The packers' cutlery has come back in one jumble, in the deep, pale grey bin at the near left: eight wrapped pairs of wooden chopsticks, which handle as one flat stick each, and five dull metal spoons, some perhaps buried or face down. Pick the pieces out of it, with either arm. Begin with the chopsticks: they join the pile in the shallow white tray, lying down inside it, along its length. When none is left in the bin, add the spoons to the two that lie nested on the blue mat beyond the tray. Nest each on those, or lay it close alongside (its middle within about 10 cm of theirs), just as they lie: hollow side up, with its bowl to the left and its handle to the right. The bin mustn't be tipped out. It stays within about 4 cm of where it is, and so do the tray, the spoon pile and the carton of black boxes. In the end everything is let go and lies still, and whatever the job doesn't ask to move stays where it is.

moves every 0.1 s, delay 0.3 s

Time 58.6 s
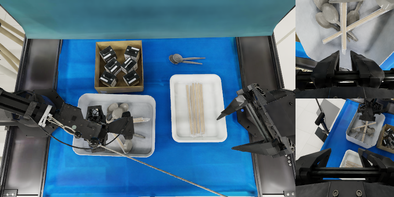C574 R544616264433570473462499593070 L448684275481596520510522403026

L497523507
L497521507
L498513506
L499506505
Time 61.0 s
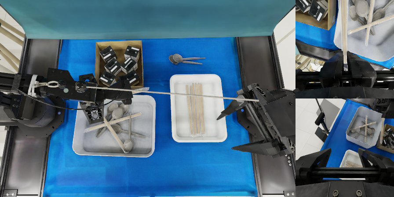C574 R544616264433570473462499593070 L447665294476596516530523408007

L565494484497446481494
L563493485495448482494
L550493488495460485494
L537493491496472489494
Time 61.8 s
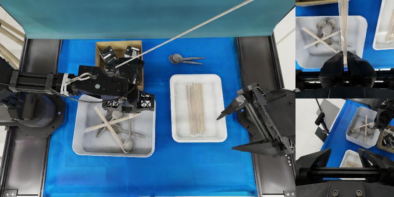C574 R544616264433570473462499593070 L482663286502600503600498499007

L505492499500500497494
L504493499
L504494499
L502497499
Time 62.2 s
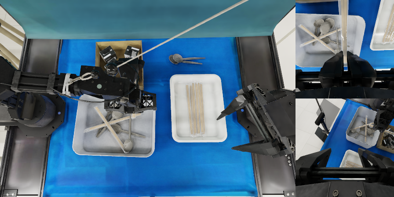C574 R544616264433570473462499593070 L484663286503600503600497502007

L501498500
L501498499
L500498498
L500498499
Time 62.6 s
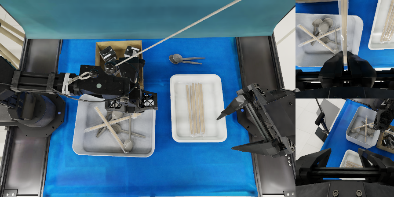C574 R544616264433570473462499593070 L485662286505600503600495502007

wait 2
L510503498500501498494
L521507497500500497494
L540517493500500494494
L553523491500500492494
L562527488500501491494
L565527487501501491494
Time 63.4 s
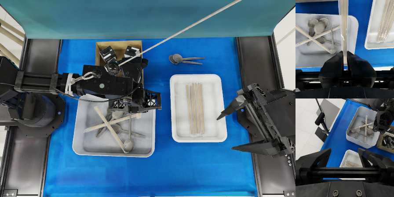C574 R544616264433570473462499593070 L490662286509600503600491503007

L566527488501501490494
L566527487501501489494
L563533489501501489494
L559539490501500490494
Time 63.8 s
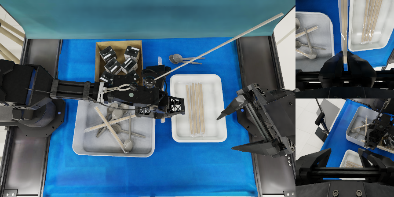C574 R544616264433570473462499593070 L512671283519598504598480503007

L543549493500500494494
L529556495
L517549496
L512538498
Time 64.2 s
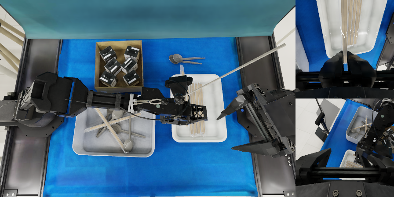C574 R544616264433570473462499593070 L534684281531595505595469503007

L508526499
L506521498
L505509499500501499520
L503503499500501499520
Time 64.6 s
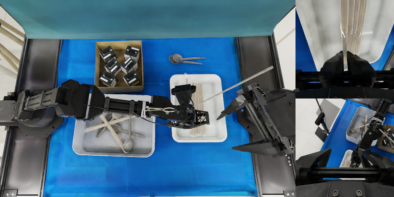C574 R544616264433570473462499593070 L540702280531595504595468503007

L502497499500501499514
L501497500
L501497499
L501497499
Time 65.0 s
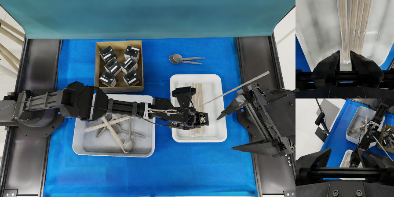C574 R544616264433570473462499593070 L541706280532595504595468503025

L500498500
L499484500
L496472499
L490447499
L486426499
L467428500
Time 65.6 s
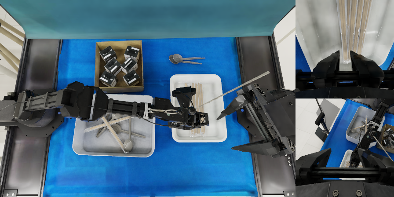C574 R544616264433570473462499593070 L541706280532595504595468502025

L450440502
L434462504501490509500
L424482505501481520500
L417495505503477525500
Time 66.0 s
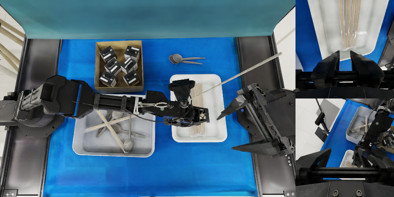C574 R544616264433570473462499593070 L536688280532595504595468503025

L415500505505477525500
L415499505508478524505
L415501507509478524505
L414502506513479525500
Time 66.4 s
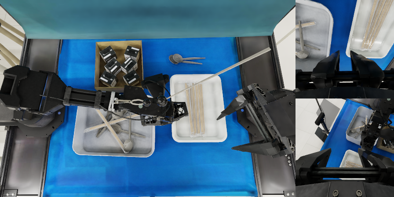C574 R544616264433570473462499593070 L508678282510599510596487524025

L414503508516478526500
L417512506513485521500
L421520506509492514500
L438522506505496508500
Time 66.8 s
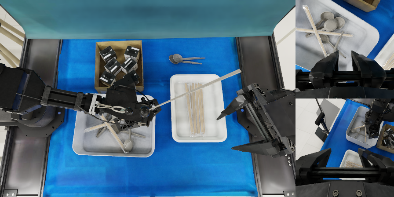C574 R544616264433570473462499593070 L480677283479596519586509550030

L453522504503498505500
L471516503502499504500
L484509502502500503500
L490506502502499503500
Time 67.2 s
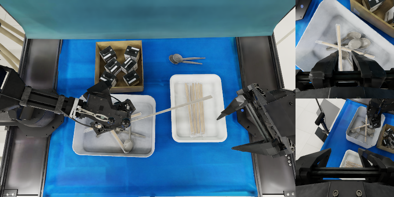C574 R544616264433570473462499593070 L458681284465590524579515560030

L491505501502499503500
L491504501501499503500
L492504501501499503500
L493503501501500503500
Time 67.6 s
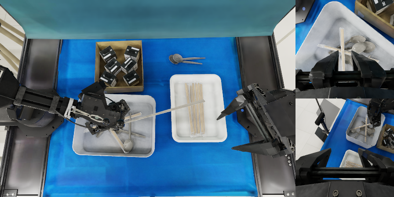C574 R544616264433570473462499593070 L453684285464590524579515560030

L496503500
L498502500
L498502500
L499502501
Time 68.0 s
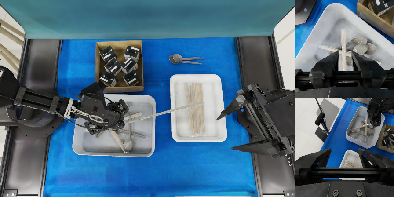C574 R544616264433570473462499593070 L451685285463589525578516560030

hold
hold
hold
hold
hold
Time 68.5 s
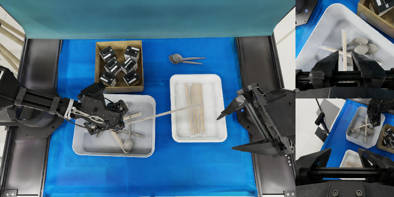C574 R544616264433570473462499593070 L451685285462589525578517560030

hold
L497510502
L493520505
L490530507
L489535509
L490531508
L491525508
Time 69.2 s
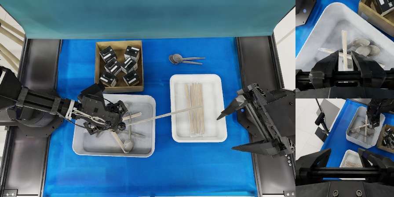C574 R544616264433570473462499593070 L449690285462589526579517559030

L492521507
L492520507
L496512505
L498506503
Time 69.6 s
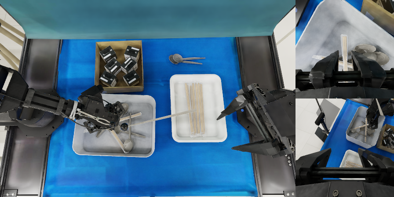C574 R544616264433570473462499593070 L446699287462589526579517559030

L499502502501499500470
L499501501500499500470
L499501501500499500484
hold
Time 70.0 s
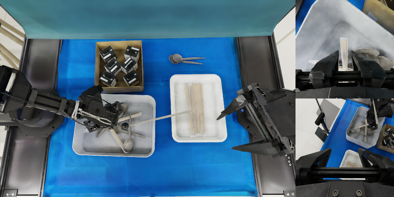C574 R544616264433570473462499593070 L444703289462589526579517559023

hold
hold
L499489501505499503497
L500478500510499506497
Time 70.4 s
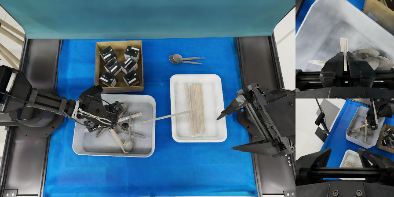C574 R544616264433570473462499593070 L444703289462589526579516560005

L494468510511500507497
L490463519510502506497
L493449519505502502497
L497438516500501498497
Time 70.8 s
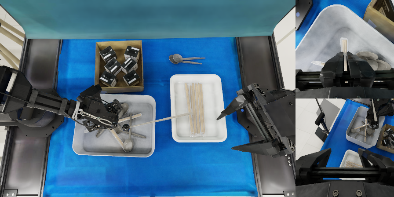C574 R544616264433570473462499593070 L442699290456584531576517563005

L502430512497500496497
L506427509496500495497
L528440506489509491497
L549453503483518487497
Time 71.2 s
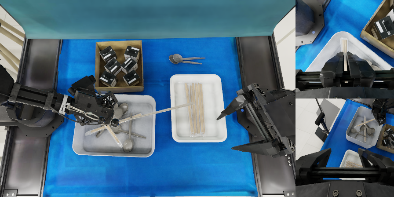C574 R544616264433570473462499593070 L438683296453581536576517563005

L568472501481524483497
L577484500481527481497
L580491498483528480497
L580492498485528479497
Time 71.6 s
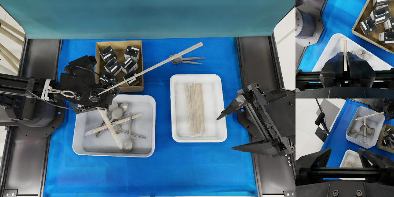C574 R544616264433570473462499593070 L449665299465589529585518549005

L565492498490523482497
L551492499493517485497
L531492498496509491497
L517492499498504494497
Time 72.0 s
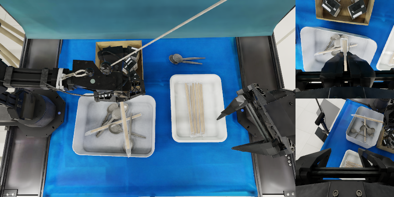C574 R544616264433570473462499593070 L474663299492598516599506514005

L509491499499502496497
L508491500500501496497
L508491500501501496497
L507491500501501496497
